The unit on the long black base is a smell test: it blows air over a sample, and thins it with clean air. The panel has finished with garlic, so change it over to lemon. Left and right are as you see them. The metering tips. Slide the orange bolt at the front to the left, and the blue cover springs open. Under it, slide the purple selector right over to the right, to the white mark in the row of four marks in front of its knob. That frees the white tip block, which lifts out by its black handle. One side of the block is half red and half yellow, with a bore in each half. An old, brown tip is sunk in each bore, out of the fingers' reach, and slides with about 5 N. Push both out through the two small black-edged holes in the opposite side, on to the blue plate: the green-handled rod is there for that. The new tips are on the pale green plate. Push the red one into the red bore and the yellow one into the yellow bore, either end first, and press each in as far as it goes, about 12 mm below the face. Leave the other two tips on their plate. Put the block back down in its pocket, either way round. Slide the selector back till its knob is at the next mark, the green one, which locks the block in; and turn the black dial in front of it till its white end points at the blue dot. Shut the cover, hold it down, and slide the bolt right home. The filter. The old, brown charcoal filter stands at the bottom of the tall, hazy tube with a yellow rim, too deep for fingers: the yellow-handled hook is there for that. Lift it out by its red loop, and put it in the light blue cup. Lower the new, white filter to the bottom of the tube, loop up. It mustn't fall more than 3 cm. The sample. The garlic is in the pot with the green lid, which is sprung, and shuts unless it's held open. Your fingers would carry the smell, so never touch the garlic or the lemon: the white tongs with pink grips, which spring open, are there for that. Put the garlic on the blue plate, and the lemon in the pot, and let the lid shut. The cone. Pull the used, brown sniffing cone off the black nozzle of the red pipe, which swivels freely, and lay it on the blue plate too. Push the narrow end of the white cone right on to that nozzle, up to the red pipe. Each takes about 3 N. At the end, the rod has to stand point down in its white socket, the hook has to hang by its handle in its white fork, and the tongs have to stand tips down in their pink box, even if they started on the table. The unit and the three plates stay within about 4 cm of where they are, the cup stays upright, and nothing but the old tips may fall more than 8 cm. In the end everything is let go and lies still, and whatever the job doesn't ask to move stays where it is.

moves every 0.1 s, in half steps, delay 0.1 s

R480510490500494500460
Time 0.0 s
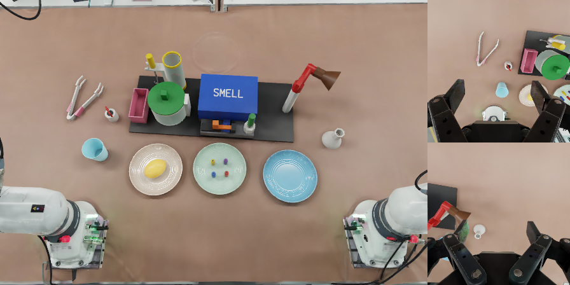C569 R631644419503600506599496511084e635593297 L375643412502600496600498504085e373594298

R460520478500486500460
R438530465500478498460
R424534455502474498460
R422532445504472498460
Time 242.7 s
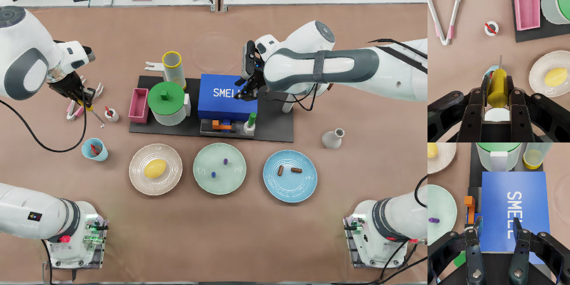C569 R515711378446584504507500600046e618597302 L396694359498600500595502470022e367595247

L507494568502558504490
L507494566502560504490
L507492566502560504490
L509492568502560504490
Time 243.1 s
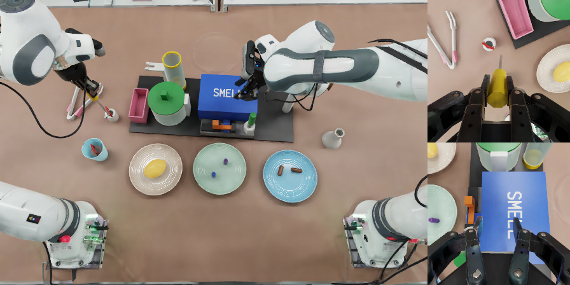C569 R515711378446584504507500600046e618597302 L398694368499600501584502446022e367592257

L509496568502558504490
L509502568502558504490
L505522558502550504490
L502536546502540504490
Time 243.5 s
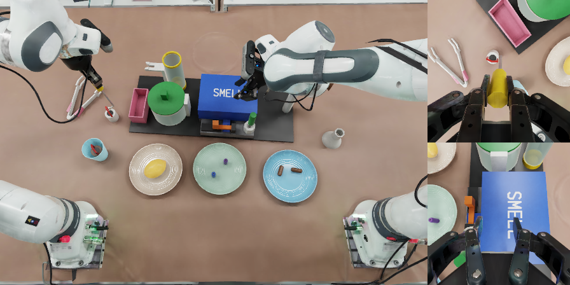C569 R515711378446584504507500600046e618597302 L402696378500600501566501425022e369590268

L496532530502528504490
L492532518502520504490
L490526510504514504490
L490522506504512504490
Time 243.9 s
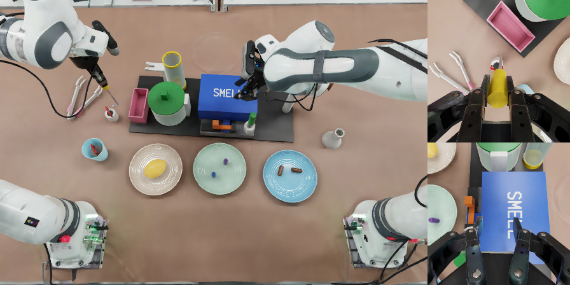C569 R515711378446584504507500600046e618597302 L402702381499600500561501421022e371590274

L490516502504510504490
L488516498504510504490
L488516496506510504490
L486516496506510502490
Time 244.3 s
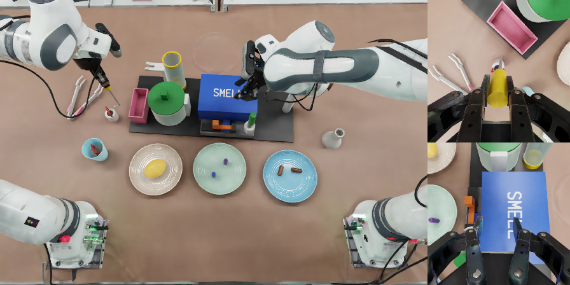C569 R515711378446584504507500600046e618597302 L403705382499600501560501420022e372590277

L486518494504508502490
L486518492504508502490
L488514492504508502490
L490508492504508502490
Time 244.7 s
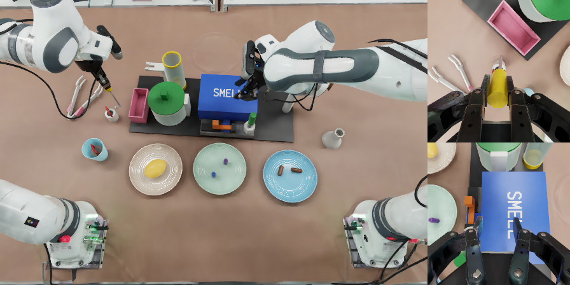C569 R515711378446584504507500600046e618597302 L402708382499600501561501420022e372590278

L490502492504508502490
L490498492504508502490
L490498492504508502490
L490498492504508502490
L490498492504508502490
L490498492504508502490
L490498492504508502490
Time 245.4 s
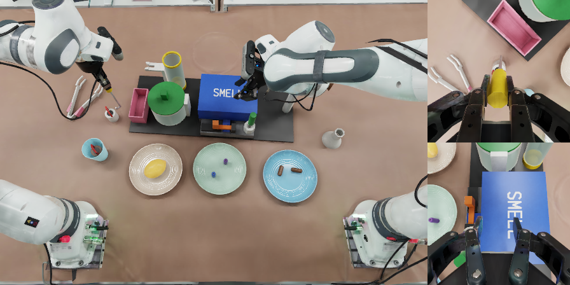C569 R515711378446584504507500600046e618597302 L402708382499600501560501420022e372590278

L490496492504508502490
L492494492504506502490
L494492490
L496490492
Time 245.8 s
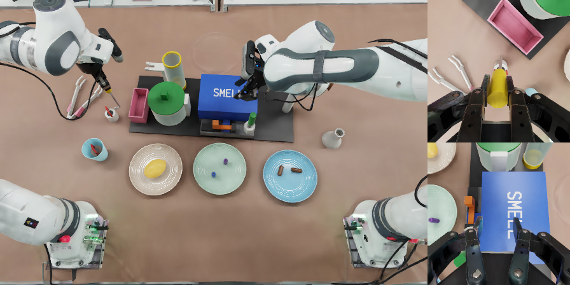C569 R515711378446584504507500600046e618597302 L402709382498600501558503418022e372590278

L496490492
L496488492
L496490492
L496490492
L496490492
L496488492
L496488492
L496490492
L496490492
L496492492
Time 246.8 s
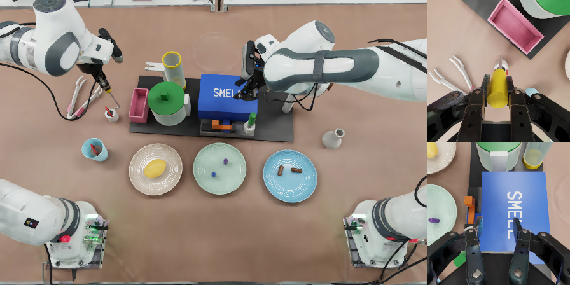C569 R515711378446584504507500600046e618597302 L401709382497600502558503418022e372590278

L496492492
L496492492
L496490492
L496490494
L498490494
L498492494
L498494494
L498496496
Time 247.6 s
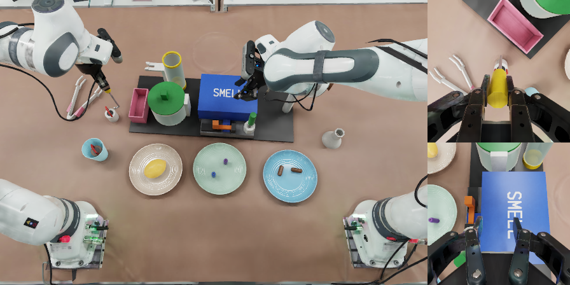C569 R515711378446584504507500600046e618597302 L401708381497600502557503418022e371590277

L498496496
L498496496
L498496496
L498496496
L498494496
L500496498
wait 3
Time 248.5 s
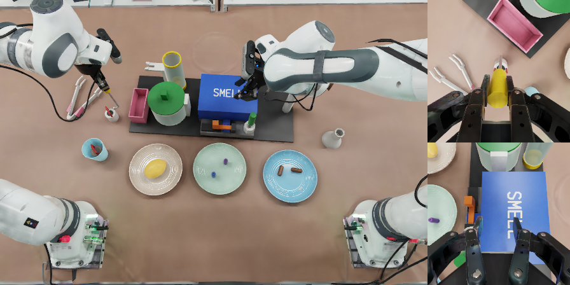C569 R515711378446584504507500600046e618597302 L401708381498600503557504418022e370590275

hold
L492496496
L484494490
L476494484
L472494480
L478496482
L478496482
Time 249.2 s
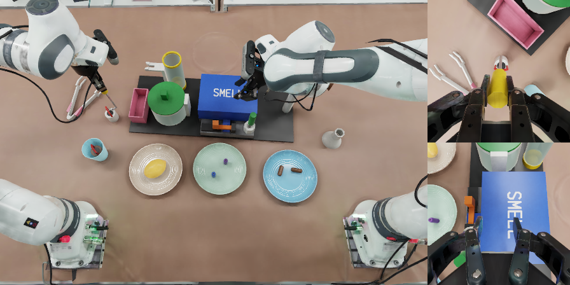C569 R515711378446584504507500600046e618597302 L398707379498600503557504418022e369590273

L480496484
L478498486
L482498490
L480498490
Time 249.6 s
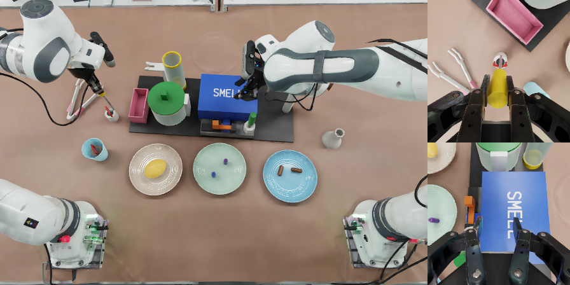C569 R515711378446584504507500600046e618597302 L396708377498600503557504418022e368590271

L478498490
L476498490
L480496492
L484496494
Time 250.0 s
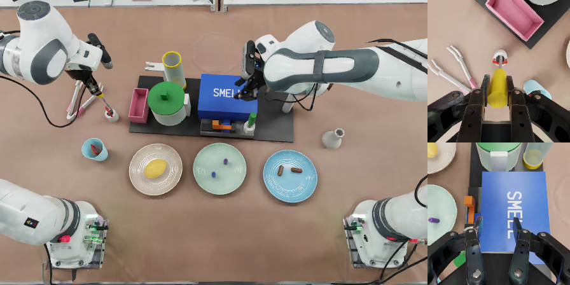C569 R515711378446584504507500600046e618597302 L395708376498600503557503418022e367590270

L488496496
L490496498
L490496500
L490498500
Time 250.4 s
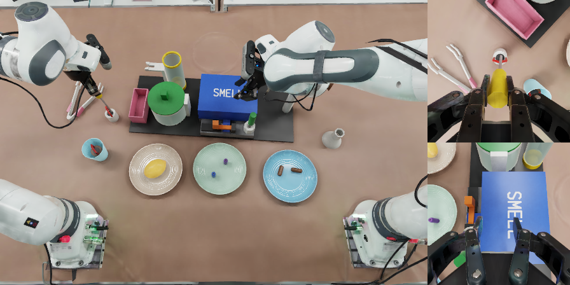C569 R515711378446584504507500600046e618597302 L394708376498600503557504418022e367590269

L490498500
L490498500
L490480500
L490464500
L492440500
L494422500
L496398502
L498382506
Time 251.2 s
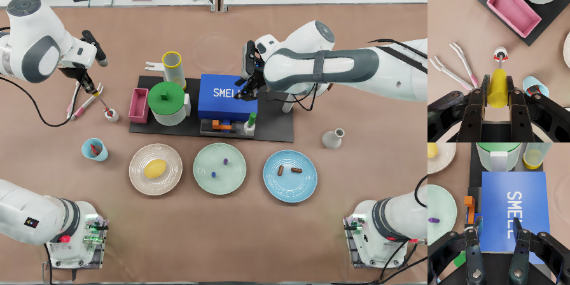C569 R515711378446584504507500600046e618597302 L393700375499600503557504418022e365591265

L500374506
L504370508
L504372508
L506374508
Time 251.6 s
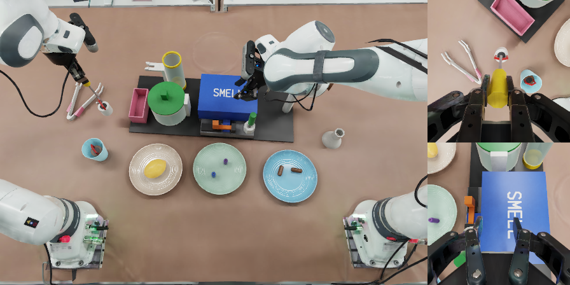C569 R515711378446584504507500600046e618597302 L393683375498600504557504418022e364592259

L508374508
L510374508
L516372514498496500490
L522370518498492500490
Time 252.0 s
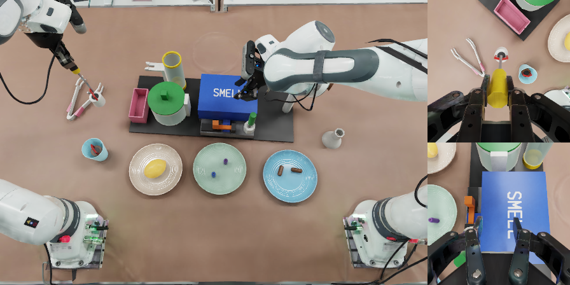C569 R515711378446584504507500600046e618597302 L392663376498600505558505419022e363592257

L540378530498480500490
L556388542496466500490
L573422559494454500490
L585454573492448498490
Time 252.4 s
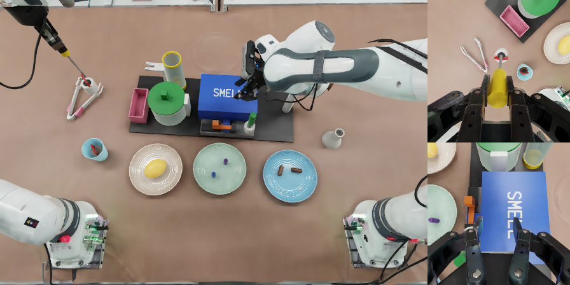C569 R515711378446584504507500600046e618597302 L396647379497600508569508428022e365591261

L593482583490444498490
L595498587488442496490
L595502585488442496490
L593498583490442494490
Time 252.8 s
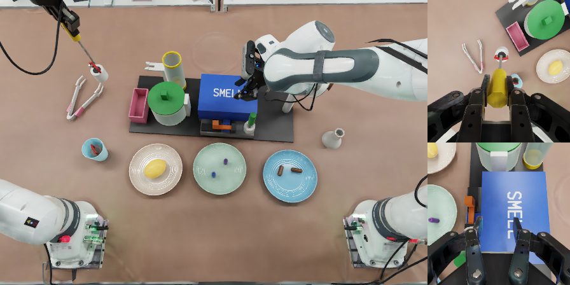C569 R515711378446584504507500600046e618597302 L406646389494600506586508450021e371590272

L593496581490442494490
L593494579490442494490
L597496575490446494490
L601498571492450492490
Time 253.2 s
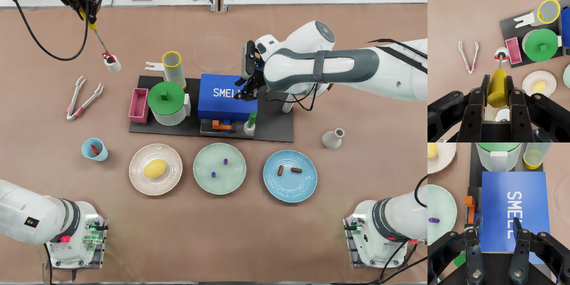C569 R515711378446584504507500600046e618597302 L415645397493600505596508472021e376591283

L605504565492460492490
L607506559490466492490
L610508549490476494490
L610510545490482494490
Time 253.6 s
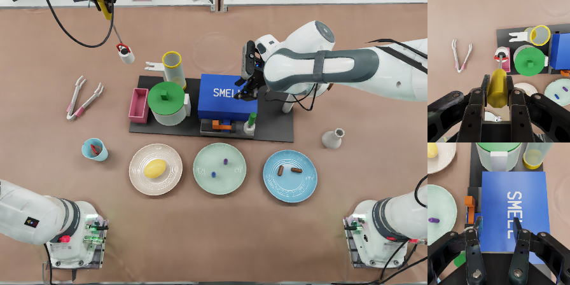C569 R515711378446584504507500600046e618597302 L427645405494600504599507489021e382594295

L610512539490488494490
L608512537492492494490
L606514535492494496490
L606514533492496496490
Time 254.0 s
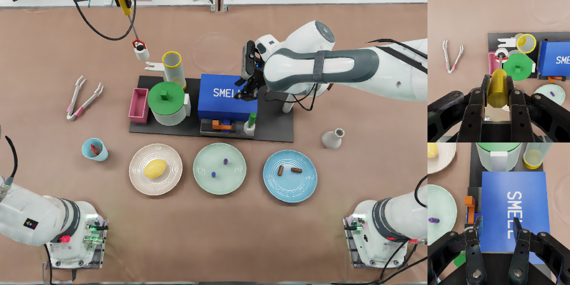C569 R515711378446584504507500600046e618597302 L438646408495600504599506492022e387597302

L600516533492496496490
L592516531492496498490
L578516529492496498490
L564520527494496500490
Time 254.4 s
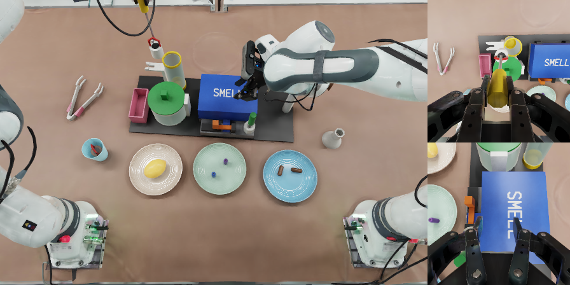C569 R515711378446584504507500600046e618597302 L449646411496600503600505491022e392601309

L554522524494494500490
L544524520496494500490
L538524516496496500490
L532522512496496500490
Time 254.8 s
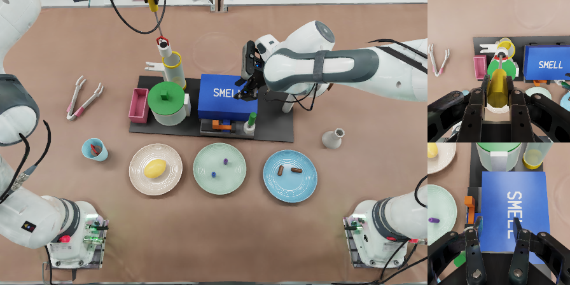C569 R515711378446584504507500600046e618597302 L454648413496600502600504492022e395604313

L526524510496496500490
L524528510496496500490
L522532510
L522532510
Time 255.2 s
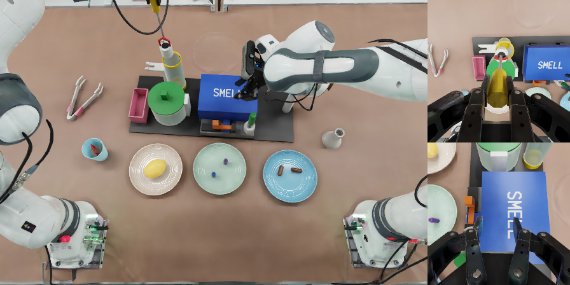C569 R515711378446584504507500600046e618597302 L454649413496600502600504492022e396605314

L522530510
L522526510
L522524508
L522522508
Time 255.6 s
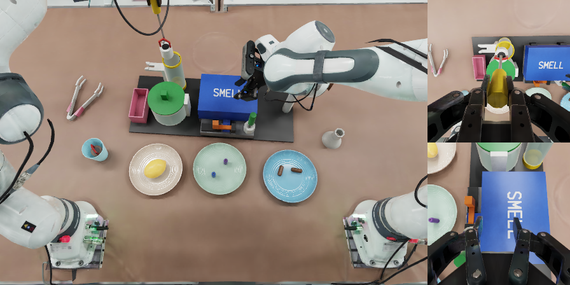C569 R515711378446584504507500600046e618597302 L454650413496600501600505492022e396605314

L522522508
L522522508
L522522508
L522522508
L518520508
L514512508
L506504508
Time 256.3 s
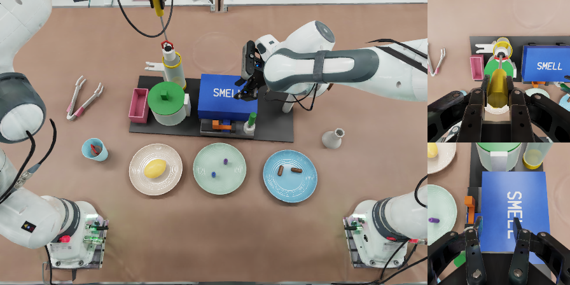C569 R515711378446584504507500600046e618597302 L457653414496600500600504493022e397606315

L502494506
L502490506
L500490506
L500492506
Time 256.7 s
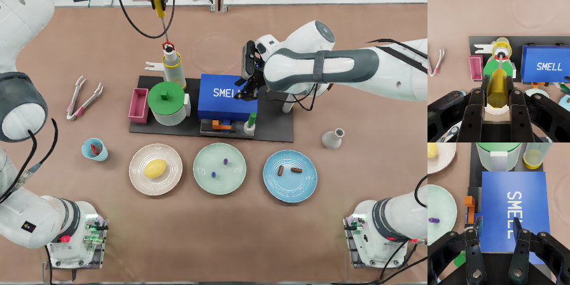C569 R515711378446584504507500600046e618597302 L457654414496600500600504493022e397606315

L500492504
L500494504
L500494504
L500494504
L500494504
L500494504
L500494504
L500496504
hold
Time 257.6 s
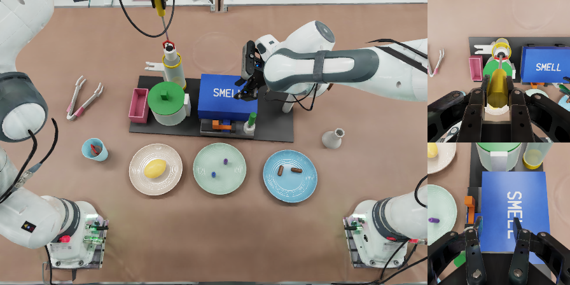C569 R515711378446584504507500600046e618597302 L457653414496600501600504493022e397606316

hold
hold
hold
hold
